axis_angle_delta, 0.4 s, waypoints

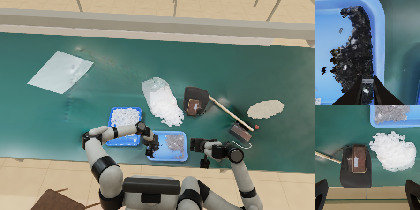R 278 -247 340, 55 2 -83, -2 100 1, 89. L 356 32 70, -2 -1 -100, 4 100 -1, 12. Camera -92 -6 1215, 57 0 -82, 5 -100 3

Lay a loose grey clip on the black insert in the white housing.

right position: 0.0 0.0 0.0
left position: 4.0 9.8 -0.6; rotation: 0.04 -0.07 1.00 3.7; gripper: 1.0
